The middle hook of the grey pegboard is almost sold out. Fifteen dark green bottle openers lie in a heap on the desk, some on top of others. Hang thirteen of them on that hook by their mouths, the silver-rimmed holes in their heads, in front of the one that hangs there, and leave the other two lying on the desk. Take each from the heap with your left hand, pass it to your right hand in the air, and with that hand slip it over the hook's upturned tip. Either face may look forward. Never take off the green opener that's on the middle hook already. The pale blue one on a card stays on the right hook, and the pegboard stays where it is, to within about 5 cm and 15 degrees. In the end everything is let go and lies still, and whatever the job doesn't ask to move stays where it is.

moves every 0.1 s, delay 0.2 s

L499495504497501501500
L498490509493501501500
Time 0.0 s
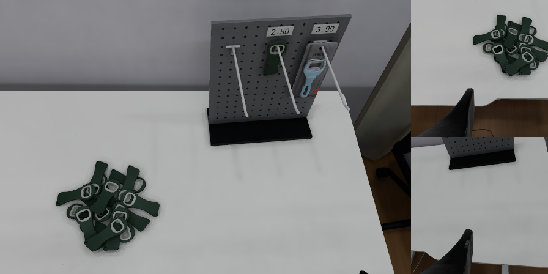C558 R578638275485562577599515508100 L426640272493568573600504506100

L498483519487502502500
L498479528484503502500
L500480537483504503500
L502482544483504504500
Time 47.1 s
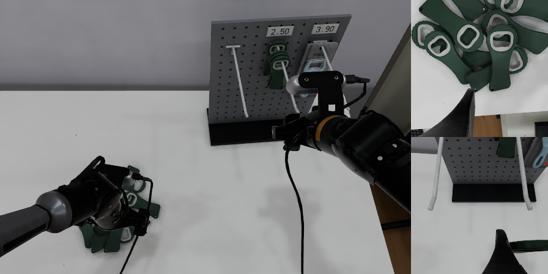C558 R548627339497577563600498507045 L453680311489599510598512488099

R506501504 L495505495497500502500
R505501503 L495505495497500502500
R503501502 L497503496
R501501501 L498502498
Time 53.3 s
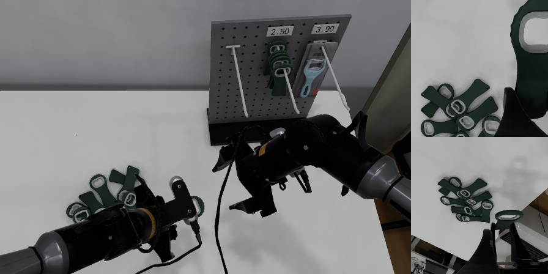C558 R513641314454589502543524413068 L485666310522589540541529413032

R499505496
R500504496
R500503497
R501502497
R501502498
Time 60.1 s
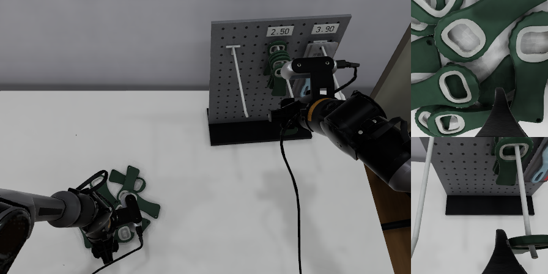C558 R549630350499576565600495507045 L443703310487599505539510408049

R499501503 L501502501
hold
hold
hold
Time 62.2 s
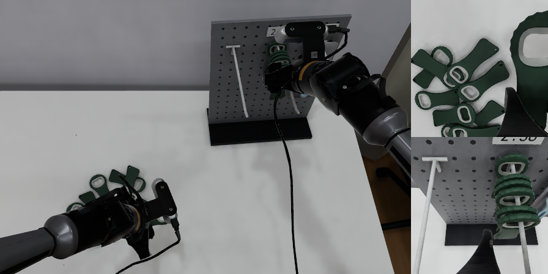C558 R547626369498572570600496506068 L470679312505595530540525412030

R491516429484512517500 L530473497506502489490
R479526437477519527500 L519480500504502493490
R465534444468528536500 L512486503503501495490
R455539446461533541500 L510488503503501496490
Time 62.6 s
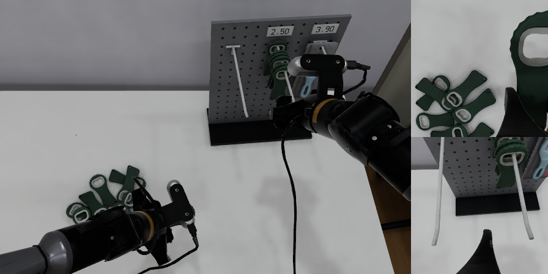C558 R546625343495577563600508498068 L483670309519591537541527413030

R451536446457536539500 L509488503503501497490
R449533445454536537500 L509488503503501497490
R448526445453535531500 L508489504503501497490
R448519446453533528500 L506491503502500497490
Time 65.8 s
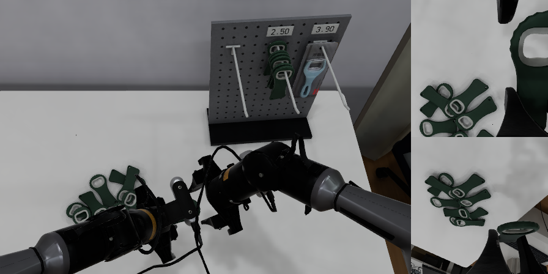C558 R499657310455589501542522412059 L485666310522589540541528413030

R492507502
R495501502
R497499502
R497498502
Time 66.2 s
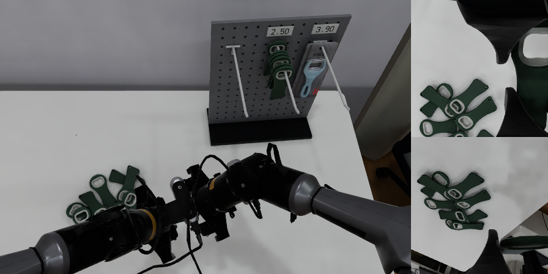C558 R495663309455589501543522412059 L485666310522589540541528413030

R498498502501500500474
R498498502501500500474
R498499501501500500487
R498498501501500500488
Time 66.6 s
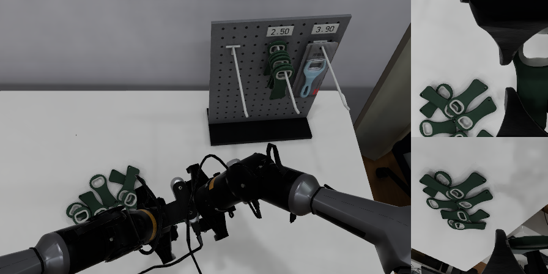C558 R495662310454589501542523412045 L485666310522589540541528413030

R498499500500500500488
R498499500500500500488
R500498501 L497499498500501501540
R501498501 L495498496500501501540
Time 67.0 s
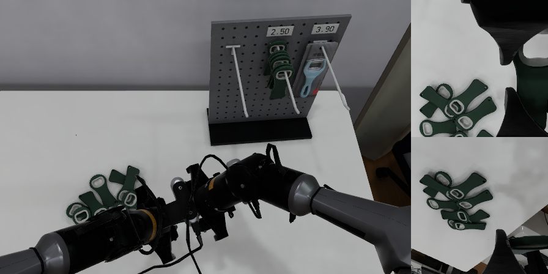C558 R495662310454589502542523412045 L485666310522589540541528413030

R511492503501499500490 L484497493500505504540
R521485507501498500490 L474499490500509508539
R537476514509490496490 L463511492500520516526
R551470521517483492490 L458521496500529523511
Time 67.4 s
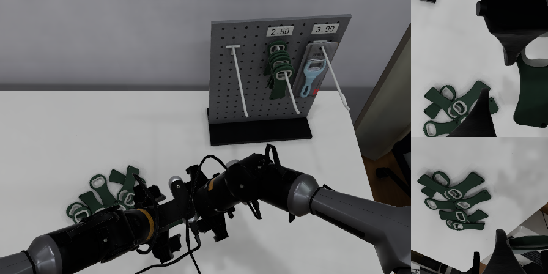C558 R495662309455589501543522412045 L484663310524588541539530413081

R560466529529472485490 L457531501498537527500
R566465536539464478490 L457536503497541528500
R568462537542461472490 L458541504496540527500
R569459537541461469490 L460542505495538525500
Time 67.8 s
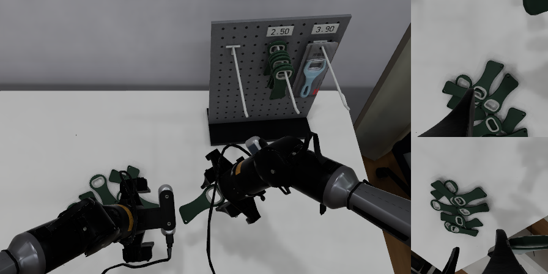C558 R510653316462592510562533429045 L473667312517591537504537407099

R569456533537464466490 L469539507496530520500
R569454530535467464490 L477536509497523516500
R564455528531473464490 L485528504498514511500
R558457527528477466490 L491520499497508507500
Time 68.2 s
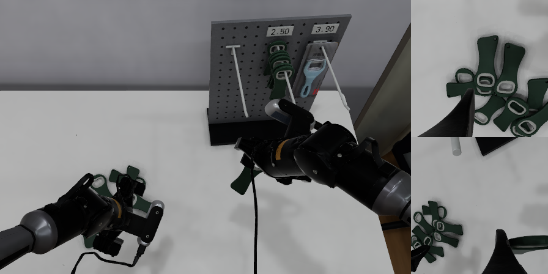C558 R531640327481590539593529478045 L463678315507595530462530413099

R541468526520486476490 L494512496497504504500
R526478525514492485490 L495510493497501503500
R512488518508497493490 L495508493497501502500
R504492514505498498490 L496508493497501502500
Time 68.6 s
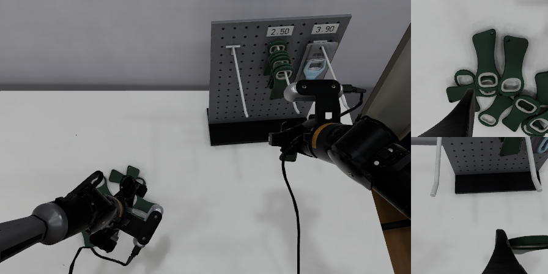C558 R547630335497581559600501504045 L461682317504595530453528416099

R502494509503499500490 L495508492496501502500
R502495507 L496507493497501502500
R501494505 L497505495498501502500
R501494505 L498503496
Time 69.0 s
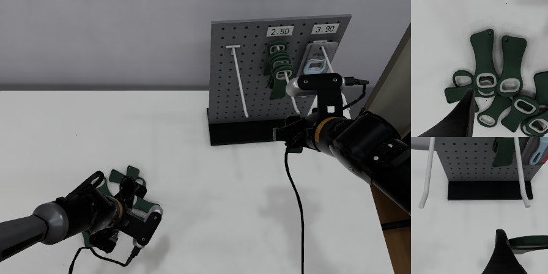C558 R549628339500578562600496506045 L460683317503596529452527417099

R501494505 L499501498
R501495505
R501496503
R500497502
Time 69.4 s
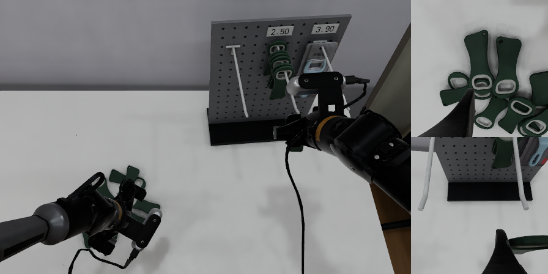C558 R550628339500578563600496506045 L460684316503596528452526416099

hold
hold
hold
hold
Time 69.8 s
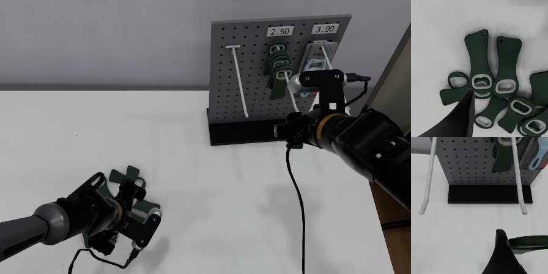C558 R550627340499577564600496507045 L460684316502596528452526416099

R500500503 L501506504501499501460
R499501507 L501512508502498501460
R498502512 L503522512503498502463
R497504515 L507528515505499502482
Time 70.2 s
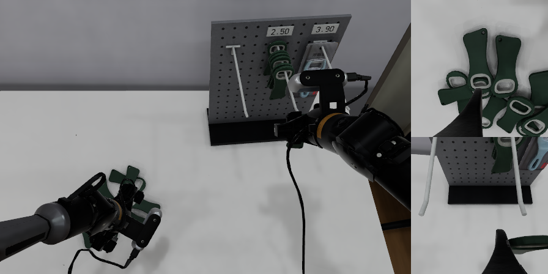C558 R550627340499577564600496507045 L460685316502596528452525416085

R497505516 L509531515505499501494
R498505516501499500490 L509531514504500500500
R498505515 L507529511
R498506515 L506526510501501498500
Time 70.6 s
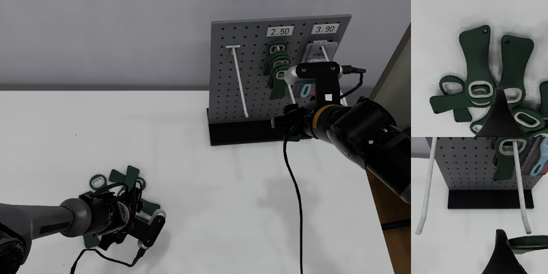C558 R549628345499577564600496507045 L459696319495595530454525415049

R498505514501500500490 L506519509
R498505514502500500490 L505514509500500498500
R499504510 L504507508
R500502507 L504505505
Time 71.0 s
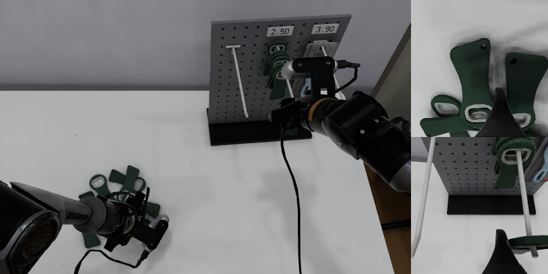C558 R548630350498576565600496507045 L459704321495595531452525416049

R501501503 L503505502
R501500502 L503505501
L503506500
L503506500
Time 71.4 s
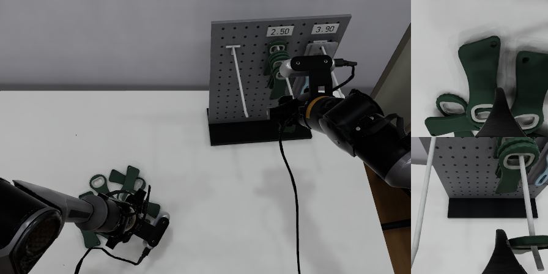C558 R548630352498575566600497507045 L460704323495594532452526416049

L503506500
L503506500
L503506499
L503505499
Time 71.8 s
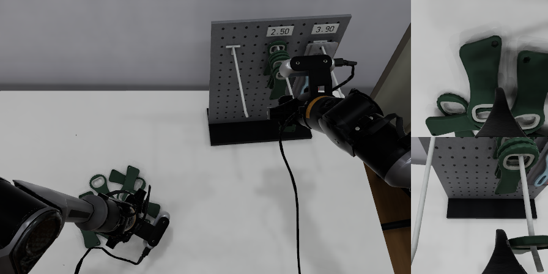C558 R548630352498575566600496507045 L460704323495594533452527416049

R498500512 L502503498
R497499524501500500490 L502501497
R496500539502500500490 L502499496
R494501549503499500490 L501497496
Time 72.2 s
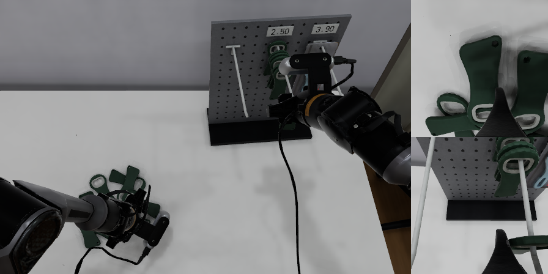C558 R548630355499575566600496507045 L460704323495594533452526416049

R494502545 L501496496
R495502537 L502495497
R497501521500500501514 L502496500
R498500510500500501514 L503497502
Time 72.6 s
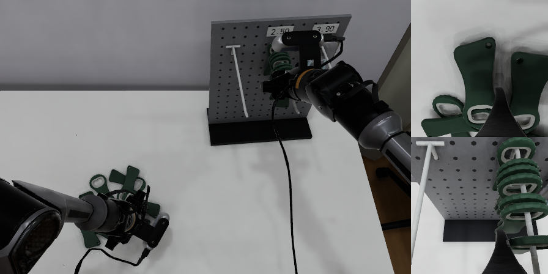C558 R547631370499573569600495506045 L459704322495595531452524416049

R500496494499500501520 L503499503
R500491483499500500511 L503500504
R502487462498501500505 L503502504
R505484443 L503503504
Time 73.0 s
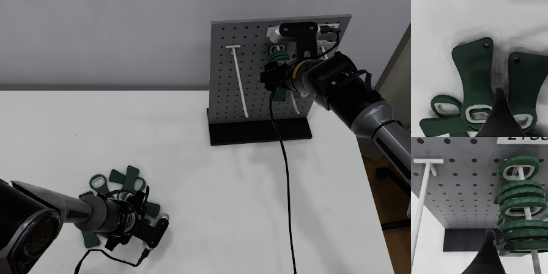C558 R546630374498572570600496506066 L459704321495595530453524415049

R506489426497501500500 L503503504
R508494417496501500500 L503505503
R509499420496501500500 L503505502
R510501425496501499500 L502506501
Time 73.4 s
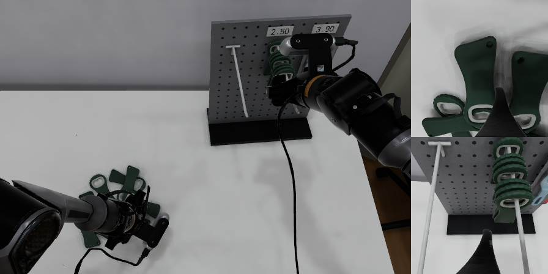C558 R548624357499572569600497506068 L459704322495595532452525416049

R507502447496500499500 L502506500
R504503466497499499500 L502505500
R502504482 L502506499
R502505490 L502506499
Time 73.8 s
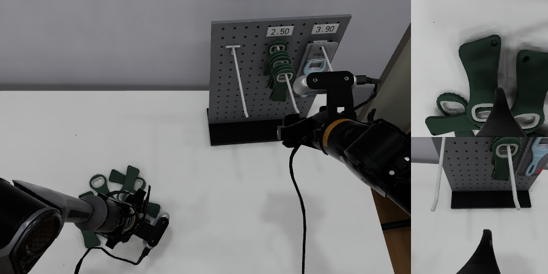C558 R550622336498573568600497506068 L460704323495594533452527416049

R502505493 L502506499
R502506493 L502506499
R502505494 L502506499
R502505494 L502506499
R502504495 L502506499
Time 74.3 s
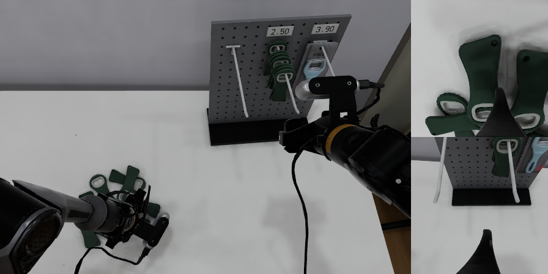C558 R550622334497573568600497507068 L460704323495594533452527416049

R502503497 L502506499
R501502498 L502506499
L502506499
L502506499
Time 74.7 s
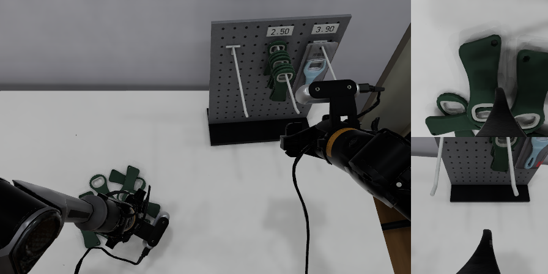C558 R550623332498574567600496507068 L460704323495594533452527416049

L502506499
L502506499
L501499496
L501492493497499500500
L501474488498497500540
L501457486499495499540
